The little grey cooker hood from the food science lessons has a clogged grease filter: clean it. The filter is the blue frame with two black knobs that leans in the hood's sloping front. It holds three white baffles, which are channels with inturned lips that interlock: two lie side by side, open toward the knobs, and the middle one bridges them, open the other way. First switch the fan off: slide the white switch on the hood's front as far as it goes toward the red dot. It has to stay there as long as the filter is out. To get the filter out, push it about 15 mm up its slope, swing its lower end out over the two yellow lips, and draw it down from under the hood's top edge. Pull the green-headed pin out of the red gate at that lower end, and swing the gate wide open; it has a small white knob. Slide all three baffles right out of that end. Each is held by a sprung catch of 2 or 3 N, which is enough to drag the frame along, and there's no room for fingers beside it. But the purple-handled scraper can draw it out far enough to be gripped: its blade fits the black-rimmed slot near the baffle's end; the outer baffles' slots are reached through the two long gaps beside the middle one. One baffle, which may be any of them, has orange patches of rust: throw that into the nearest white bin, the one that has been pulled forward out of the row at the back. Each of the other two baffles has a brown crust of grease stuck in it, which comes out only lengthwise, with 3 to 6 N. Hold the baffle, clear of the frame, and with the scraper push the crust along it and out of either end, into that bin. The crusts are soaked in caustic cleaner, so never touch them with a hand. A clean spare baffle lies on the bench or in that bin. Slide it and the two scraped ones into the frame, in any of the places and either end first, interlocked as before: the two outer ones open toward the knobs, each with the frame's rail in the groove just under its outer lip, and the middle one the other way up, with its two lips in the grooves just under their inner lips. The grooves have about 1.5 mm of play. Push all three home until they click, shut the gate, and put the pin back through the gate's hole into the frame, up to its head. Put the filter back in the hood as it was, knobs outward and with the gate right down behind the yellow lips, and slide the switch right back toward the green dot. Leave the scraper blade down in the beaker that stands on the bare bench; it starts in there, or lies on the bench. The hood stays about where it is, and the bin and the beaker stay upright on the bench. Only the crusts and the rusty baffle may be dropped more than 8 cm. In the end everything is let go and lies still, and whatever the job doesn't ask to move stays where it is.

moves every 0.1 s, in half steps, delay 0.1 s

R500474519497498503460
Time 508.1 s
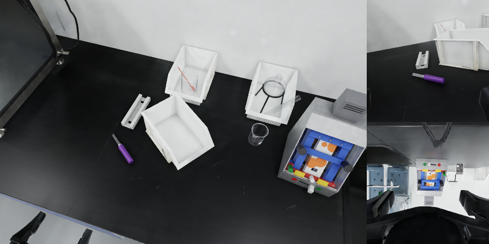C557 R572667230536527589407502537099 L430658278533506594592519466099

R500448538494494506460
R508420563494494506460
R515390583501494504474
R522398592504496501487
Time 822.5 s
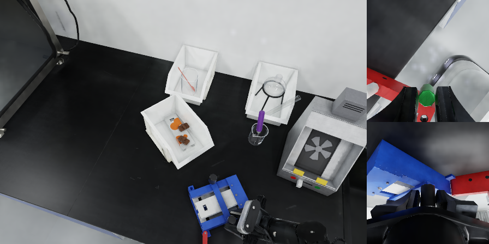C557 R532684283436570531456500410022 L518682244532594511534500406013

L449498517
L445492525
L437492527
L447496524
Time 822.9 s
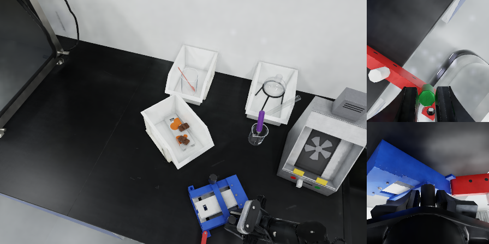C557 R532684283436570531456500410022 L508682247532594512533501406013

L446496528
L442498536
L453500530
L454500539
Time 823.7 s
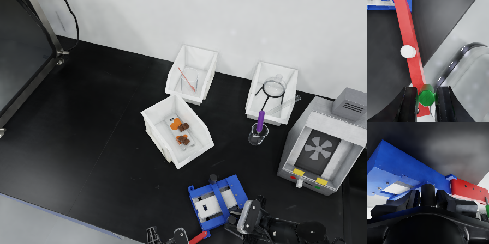C557 R532684283436570531456500410022 L492681259532594512533501406013

L477502550
L481504557
L485504564
L490502554
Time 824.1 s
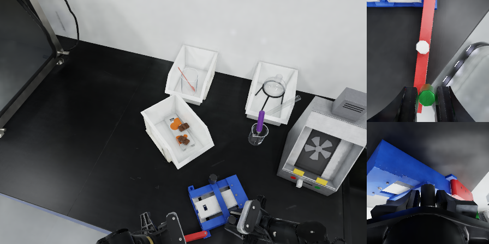C557 R532684283436570531456500410022 L487681269533594512533501406013

L501502559496500501490
L508504567
L508504554
L515504558
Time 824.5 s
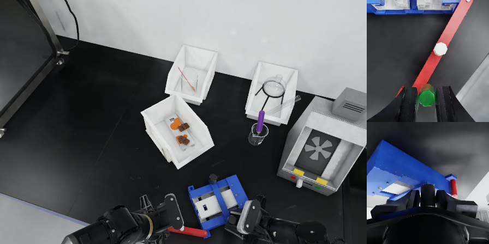C557 R532684283436570531456500410022 L487681280533594513532502405013

L525502563
L523502549
L531500549
L540500552
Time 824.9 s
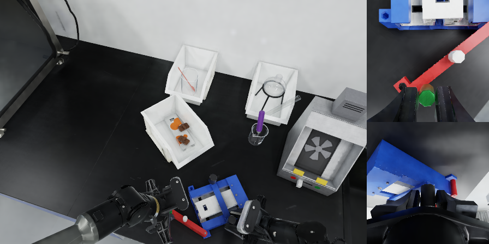C557 R532684283436570531456500410022 L490681289532594512532502405013

L549498551495498497490
L549496545
L544494532
L540492525
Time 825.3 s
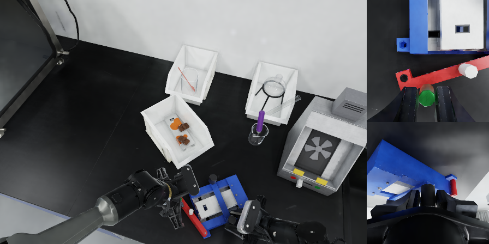C557 R532684283436570531456500410022 L497682297532594512532502405013

L539492521
L539490521
L525490513
L514490504
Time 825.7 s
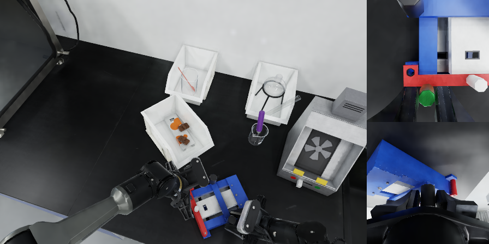C557 R532684283436570531456500410022 L503682302531594511533500405013

L503464503
L497438505
L504442513
L509456516500498494490
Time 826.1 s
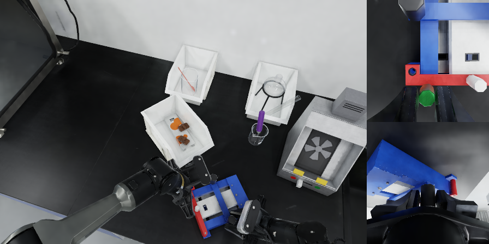C557 R532684283436570531456500410022 L503679303530595510532500405013

L512470517500498494490
L514482516
L513486515
L511488513
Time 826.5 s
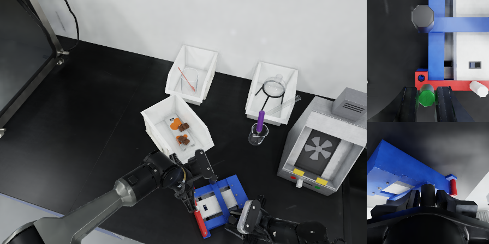C557 R532684283436570531456500410022 L505677306531594511532501405013

L511486513
L507486508
L503484503
L500484500
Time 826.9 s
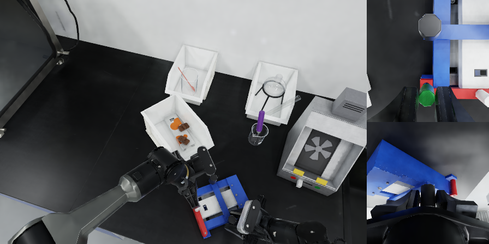C557 R532684283436570531456500410022 L507678307531594511532501405013

L499482498
L499482498
L499482498
L501484497
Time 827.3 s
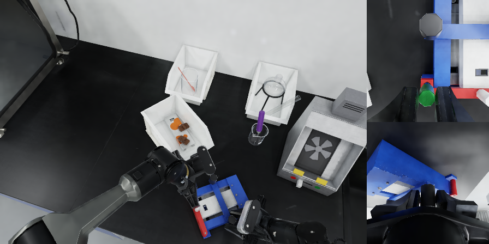C557 R532684283436570531456500410022 L506678308531595511533500406013

L503486497
L503488497
L501490497
L502494499
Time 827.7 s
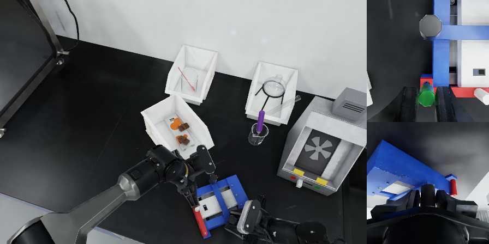C557 R532684283436570531456500410022 L506676307532594510533499406013

hold
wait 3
L498506501
L497510503
L497508503
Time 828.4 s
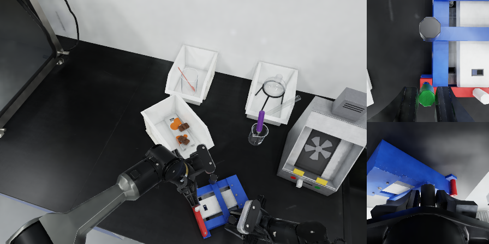C557 R532684283436570531456500410022 L506676307532594510533499406013

L497508503
L498518501
L498528501
L500532500
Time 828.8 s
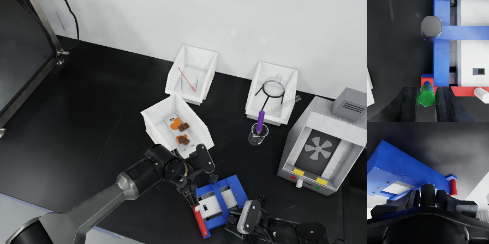C557 R532684283436570531456500410022 L506677307532594510533499405013

L501532502
L501530504
L501532504
L501532502
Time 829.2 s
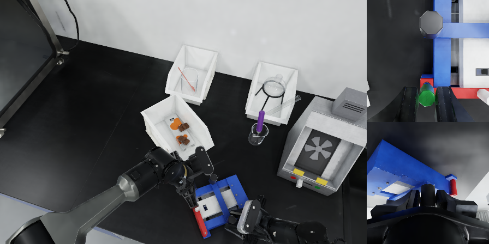C557 R532684283436570531456500410022 L506679307533594510533499405013

L501532502
L501528502
L501522502
L501518502
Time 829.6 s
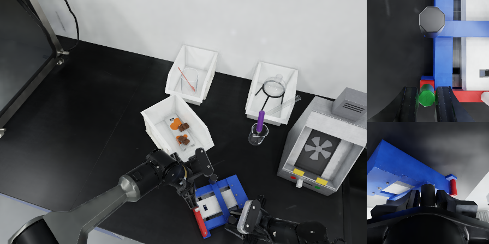C557 R532684283436570531456500410022 L506681308533594510533499405013

L501516502
L501516502
L500516500
L500512500
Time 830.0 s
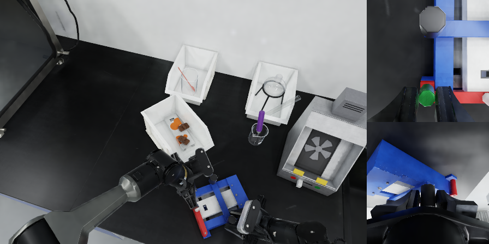C557 R532684283436570531456500410022 L506682308533594510533499406013

L500508500
hold
hold
hold
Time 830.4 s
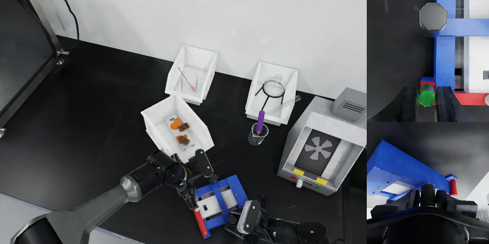C557 R532684283436570531456500410022 L506684308533594510533499406013

R500500500500500500527 L500500500500500500517
R500500500500500500527 L500500500500500500517
R500500500500500500522 L500500500500500500514
R498486513503504503500
R499482515503506503500
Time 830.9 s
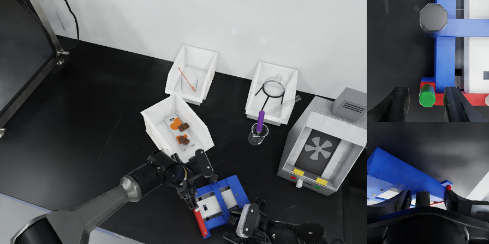C557 R532687281437572528459499409047 L506684308533594511533499406029

R499482515503506503500
R498484513503506503500
R525458500 L489462499
R549432484500504500500 L478426499500498500500
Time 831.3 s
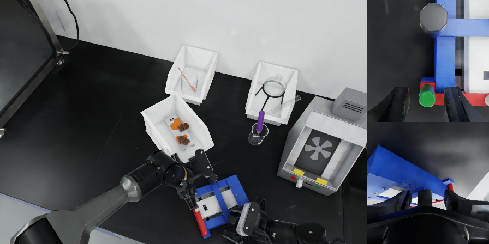C557 R532685282436571529457499410048 L506683308533594510533499406029

R546432487494506494490 L451420499501492502500
R530446494487510485490 L430426500500488500500
R516462503483512480494 L414446501501486502500
R508478504487510485500 L434474499499490503500
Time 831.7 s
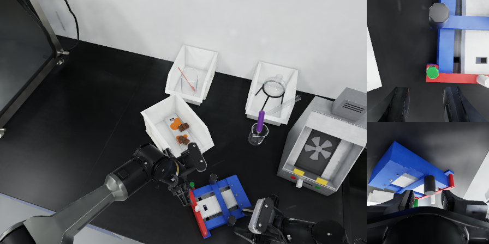C557 R539675282442576529452497412038 L498672308533594512537499407029

R501484508489512485500 L434482492497490503500
R498484513491516484500 L427484489497490505500
R496480520491520480500 L415480484497488505500
R502484518496516482500 L435484490499490503500
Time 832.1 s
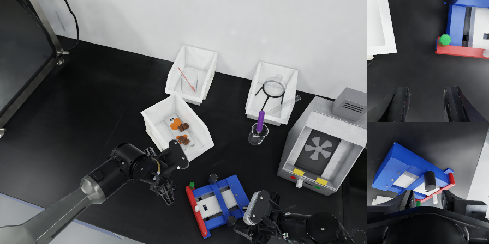C557 R537672282449582526447493416038 L487668306532594513543498410029

R503484522498520482500 L434490484499490503500
R504482526500524481500 L427494478497490505500
R505478534501528478500 L416494475497488505500
R506480532505522484500 L440496484497490503500
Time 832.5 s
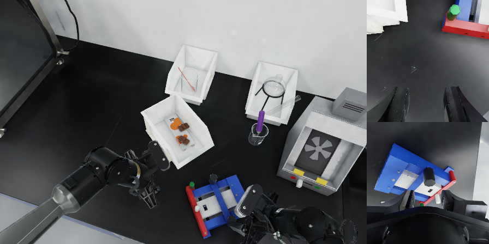C557 R535671283458587524438492422038 L476665303531594515549498413029

R506478536506528481500 L466502492497496503500
R504474543509536476500 L486508496
R502470550512544473500 L492512496496500506500
R501468554515546474500 L494510496496500506500
